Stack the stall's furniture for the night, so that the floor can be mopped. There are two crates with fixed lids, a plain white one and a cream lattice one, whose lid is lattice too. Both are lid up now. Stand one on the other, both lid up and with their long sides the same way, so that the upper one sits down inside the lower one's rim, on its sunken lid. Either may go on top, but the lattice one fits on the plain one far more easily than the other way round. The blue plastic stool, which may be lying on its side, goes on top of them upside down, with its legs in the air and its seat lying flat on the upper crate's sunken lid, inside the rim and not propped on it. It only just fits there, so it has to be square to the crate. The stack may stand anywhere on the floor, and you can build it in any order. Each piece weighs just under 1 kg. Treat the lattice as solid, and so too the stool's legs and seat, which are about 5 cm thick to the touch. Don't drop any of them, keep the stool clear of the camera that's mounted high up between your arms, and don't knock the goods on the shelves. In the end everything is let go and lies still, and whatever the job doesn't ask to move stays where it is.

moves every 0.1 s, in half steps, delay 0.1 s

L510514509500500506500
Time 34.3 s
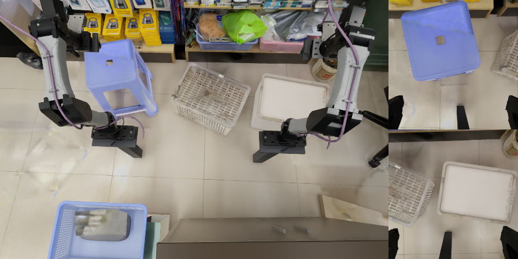C573 R616690384504588546600499493090 L396690395500589546600501499090

L518530517498498514500
L530548529498496522500
L530554535500492529500
L524558542503486534500
L519560546505482536500
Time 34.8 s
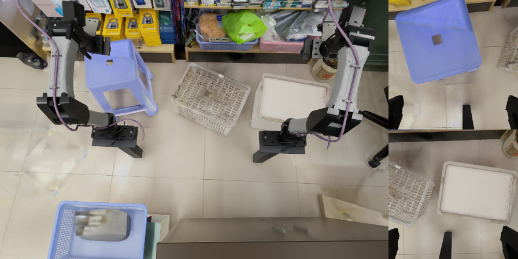C573 R616690384504588546600499493090 L404700399491590543599513493090

L512554547507482535500
L510552546507482535500
L512552547509482536500
L517552546509482536500
L519558544507484537500
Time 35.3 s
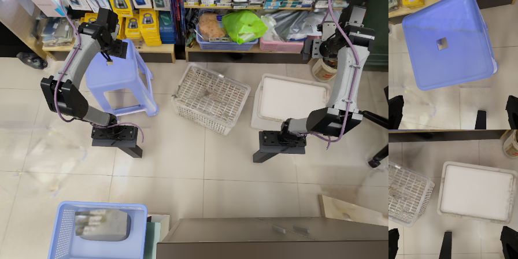C573 R616690384504588546600499493090 L413715408470586542594535496090

L518558542508484539500
L514556539509484538500
L515558537508486539500
L515558537508486539500
L515554537508486539500
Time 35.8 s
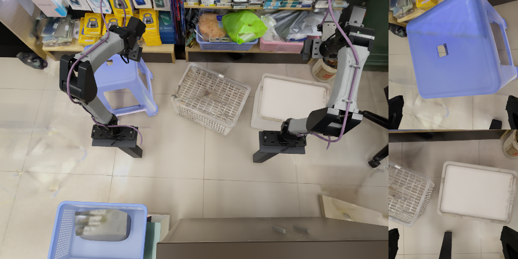C573 R616690384504588546600499493090 L419731414450577540583555498090

L519552538508488539500
L520544543512488539500
L519542538512488539500
L516546533510490540500
L515550531508490541500
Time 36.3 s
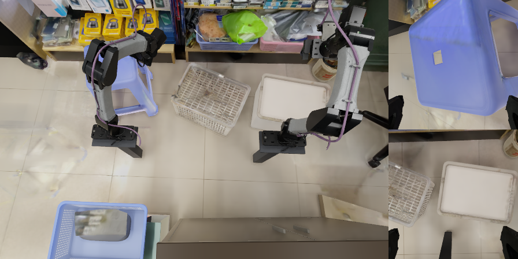C573 R616690384504588546600499493090 L427746422434565539570571502090

L510548523506492541500
L506552518505492543500
L503554513502492546500
L501548513502494546500
L491550512500494548500
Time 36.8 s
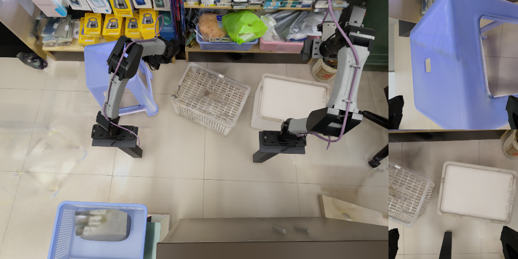C573 R616690384504588546600499493090 L431760427422551537556582505090

L483544510499496549500
L480536511498496547500
L479512503496498536500
L469496500495500534500
L464486503496502532500
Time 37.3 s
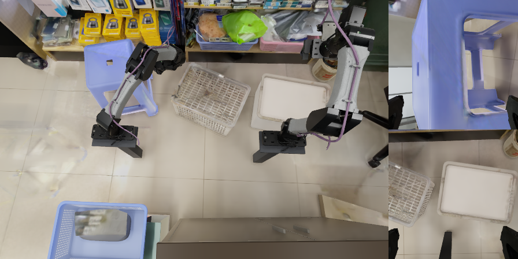C573 R616690384504588546600499493090 L431772430413536534541591507090

L462492511496502530500
L459502508492500529500
L462500504491500527500
L468496504491502525500
L472492503492502523500
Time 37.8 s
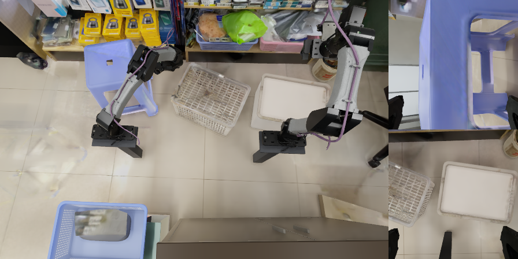C573 R616690384504588546600499493090 L427774432410528533533594509090

L474494503492502523500
L474498503492502523500
L475496500492502521500
L478490496491502518500
L482486497491504516500
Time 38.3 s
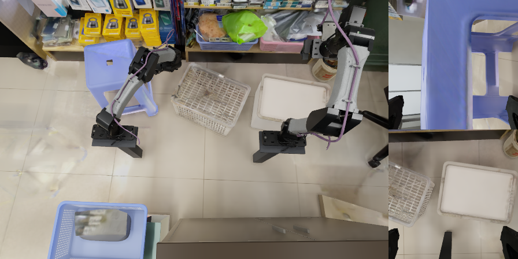C573 R616690384504588546600499493090 L424776433409524533528596509090

L486484498492504514500
L486486498493504512500
L486488496491502512500
L486490496491502512500
L489492495491502510500
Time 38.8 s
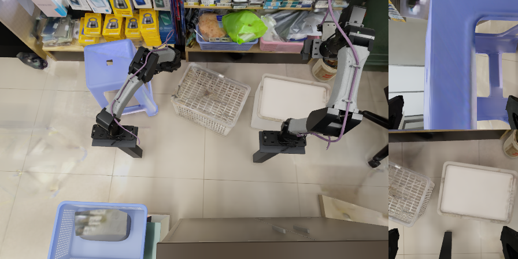C573 R616690384504588546600499493090 L423775434408522533525596508090

L495496497494500507500
L499500496
L499502496
L499498496
L499494496
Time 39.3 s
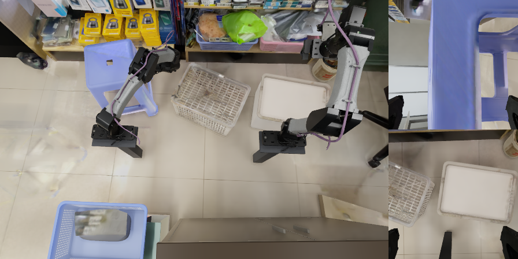C573 R616690384504588546600499493090 L423775433408520533523597507090

L499494496
L499494496
L499494498
L499494496
L499494498
L499494498
L499494498
L499494498
L499494498
L499494496
L499496496
L499496496
L499494496
L499496496
L499496496
L488496497493500502500
L480498499493500504500
L468500504493500504500
L463496515
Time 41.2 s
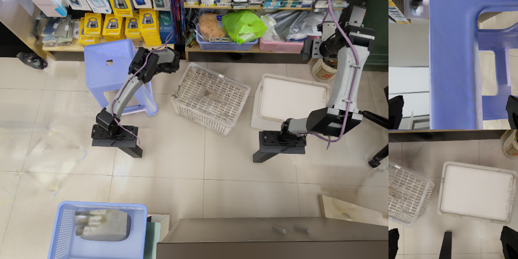C573 R616690384504588546600499493090 L419776431407519531519598499090

L460494525505502497500
L467494539517504492500
L488496546526506488500
L493500548530506487500
L496502547530506487500
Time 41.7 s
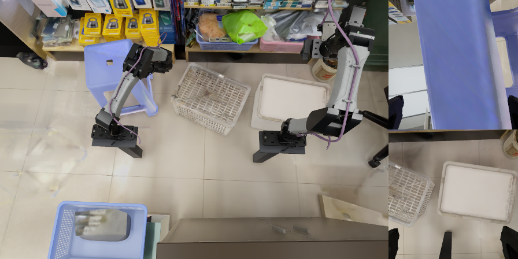C573 R616690384504588546600499493090 L411776431406519528517598490090

L493502542530506489500
L496498545532506488500
L498496545532504488500
L500494546532504488500
L498492545534504490500
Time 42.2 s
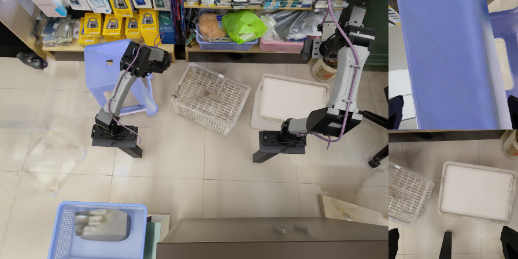C573 R616690384504588546600499493090 L408778432406520528518598489090

L494492544532504490500
L499490543534504490500
L505488543534504490500
L509486542534504490500
L512486539533504492500
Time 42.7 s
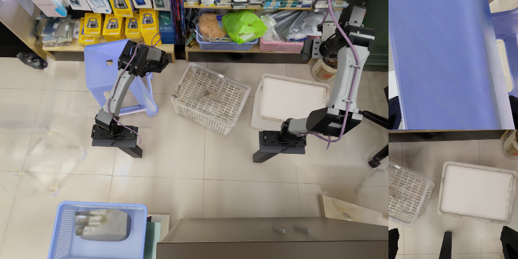C573 R616690384504588546600499493090 L406779433406521528519598489090

L511486538533504492500
L511484538533504492500
L512488534531504492500
L509494529527502491500
L506504522523500492500
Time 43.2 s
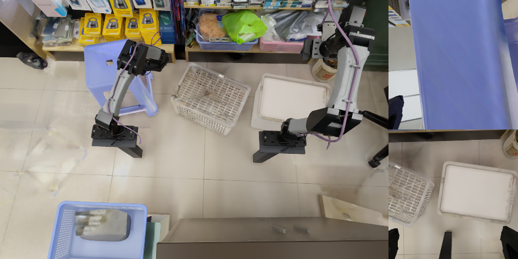C573 R616690384504588546600499493090 L407776436407519532519598496090

L504510516519500493500
L503510511514500493500
L504510507510500494500
L503506505505500497500
L503504503
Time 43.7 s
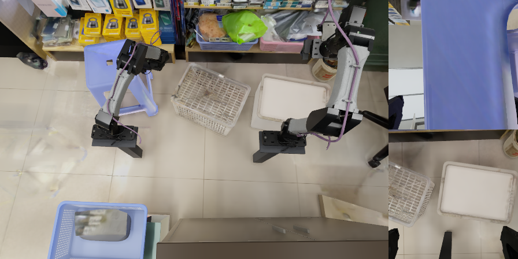C573 R616690384504588546600499493090 L408777437408520533522598502090

hold
L502502501500500500460
L502502501500500500460
L502502501500500500460
L501500498498500499460
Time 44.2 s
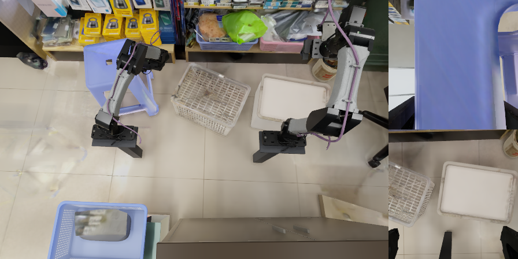C573 R616690384504588546600499493090 L408777438408520533522597503061

L502500499498500499460
L501500498498500499460
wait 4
L497478495498500501490
L492456490497500503490
L482426481497502505490
L473396476494502507490
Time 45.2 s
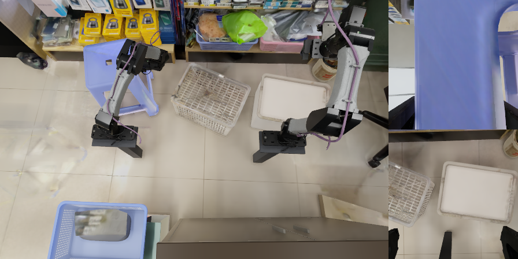C573 R616690384504588546600499493090 L407775436408519533521598503060

L463376476497504505490
L458370480499506504460
L457384484501510504460
L459396491500512508460
L452396495503514511460
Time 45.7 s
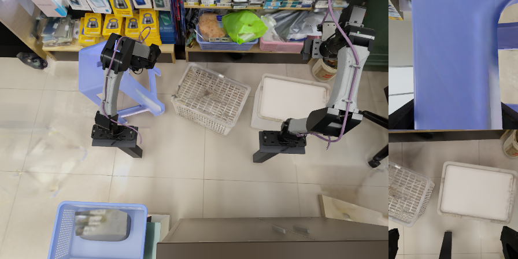C573 R616690384504588546600499493090 L399761428410529533531595501054

L443392497506512510460
L431388494510510501490
L424386496516508494490
L435394503519506497490
L432400505523504492490
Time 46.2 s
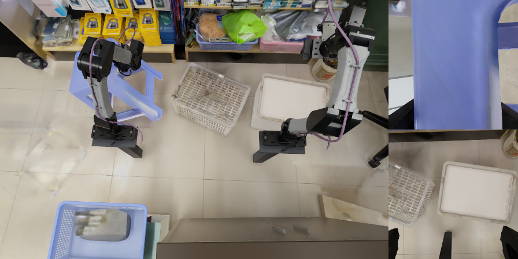C573 R616690384504588546600499493090 L387753421419545538545589493054

L426406507526504486490
L438416508528502489490
L429424510529504485490
L424430515528506481490
L440434521531506485490
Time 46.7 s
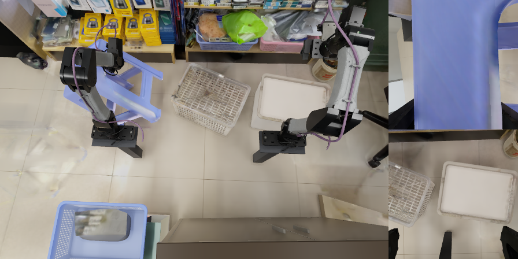C573 R616690384504588546600499493090 L374751415431562538564577491054

L434438530534508482490
L430446537535510478490
L446444546538512483490
L441452548538512481490
L440460554538516481490
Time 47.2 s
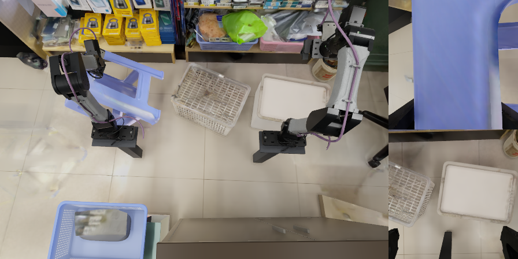C573 R616690384504588546600499493090 L364755410446576537578561489054

L450456563540516484490
L445470568538516481490
L443486574536518481490
L446492579536518481490
L442496584536518481490
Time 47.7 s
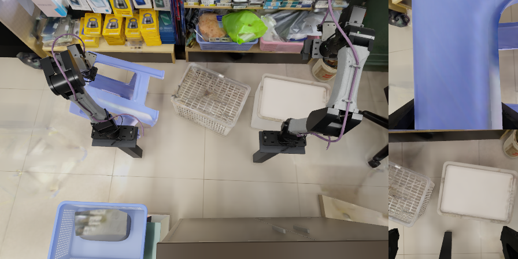C573 R616690384504588546600499493090 L355765407464586536590543487054

L441496590538520481490
L440492594540520482490
L443498590539520479490
L448508585535520476490
L455514581532520473490
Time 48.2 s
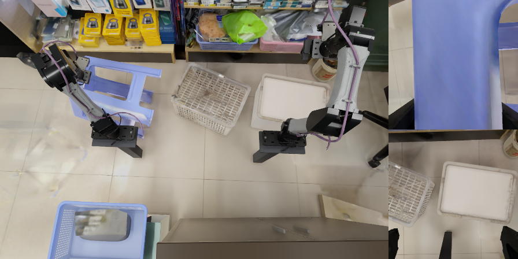C573 R616690384504588546600499493090 L346774410479590538595529485054

L462524573529520470490
L470532565526520466490
L476536560524518463490
L484542554522518463490
L491546549521516460490
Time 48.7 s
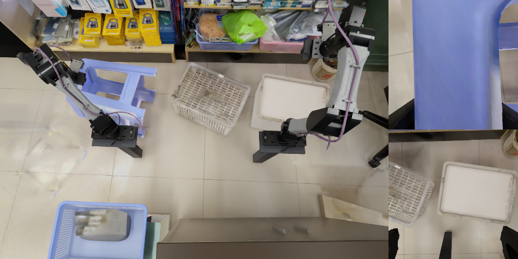C573 R616690384504588546600499493090 L336789414494592538597514481054

L497548549522514458490
L509524544522512464490
L516528540522510464490
L520536534518508463490
L515548535519508462490
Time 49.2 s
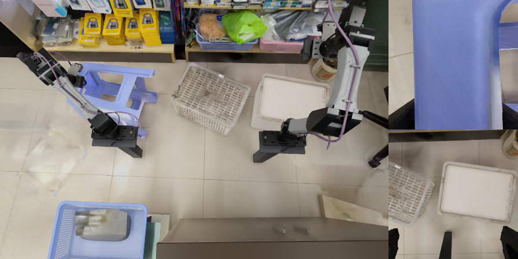C573 R616690384504588546600499493090 L332801417507592538597502477054

L519536530518506465490
L523528523517504474490
L525518523518504480490
L522518527519504484490
L517518527518504486490
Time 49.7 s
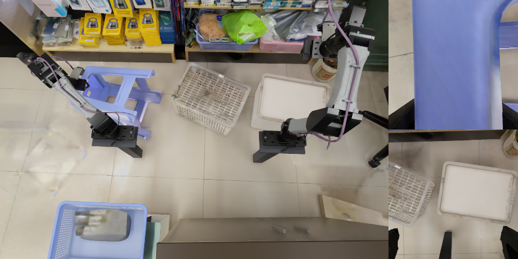C573 R616690384504588546600499493090 L332812417515591538597494476054

L513514528520502489490
L511508530519502491490
L509508529519502491490
L507512529519502493490
L507514527519502493490
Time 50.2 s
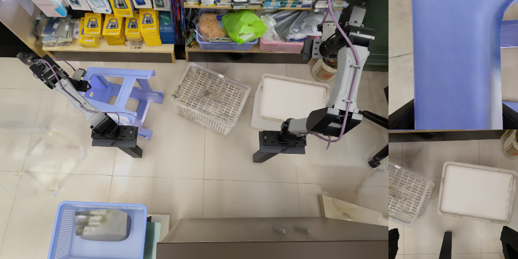C573 R616690384504588546600499493090 L332815418517591538597492475053

L510518525518502494490
L510516523518502494490
L512514524518502494490
L510512523518502494490
L512512524518504494490
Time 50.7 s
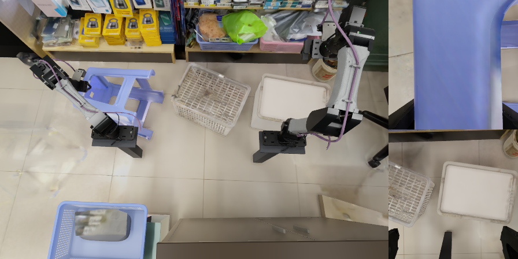C573 R616690384504588546600499493090 L332816418518591538597491476053

L510512523518504494490
L512512524518504494490
L510512523518504494490
L512512524518504494490
L512512524518504494490
L506500510509504498537
L497490495501504502537
L499490496499504502531
L501492496
R492518508498494499500 L490472489
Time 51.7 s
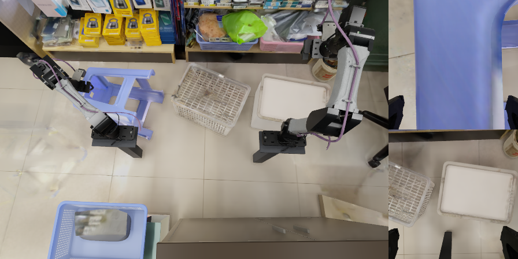C573 R616690384504588546600499493090 L332816417517591538597492476089

R484534514497490497500 L482450483
R473554522495484497500 L469424475
R469562531495480495500 L458404472
R478546529498482493500 L463416478505502503500
R478550536498482491500 L487422472504508501500
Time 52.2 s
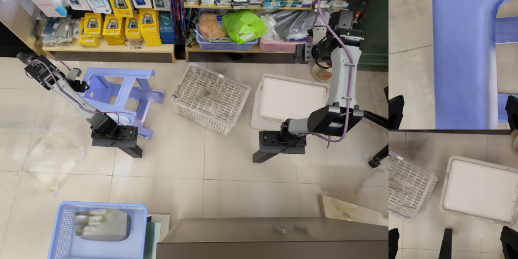C573 R611700386499591542600500502090 L326805414516591539597493476089

R475558539498480491500 L509428465502512499500
R473568540496478491500 L521428462501514498500
R470572542494476492500 L540432467502520501500
R471570546496476491500 L560442470503526503500
R467572545496474491500 L581454470503532503500
